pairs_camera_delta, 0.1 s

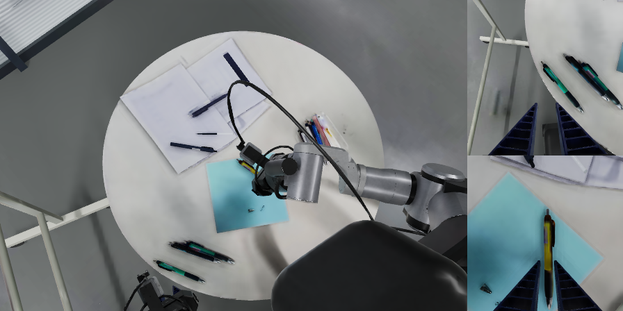R 71 53 1125, -34 3 94, 59 -77 24, 21. L -155 324 975, -25 -22 94, 86 -50 11, 29. Camera 1108, 0 -30 -95

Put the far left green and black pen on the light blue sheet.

R: position x=+7 y=-14 z=-23 rotation rx=+1.2 ry=-1.6 rz=+0.5 grip=+1 | L: position x=+5 y=-18 z=+14 rotation rx=-9.9 ry=+6.2 rz=-9.6 grip=-8
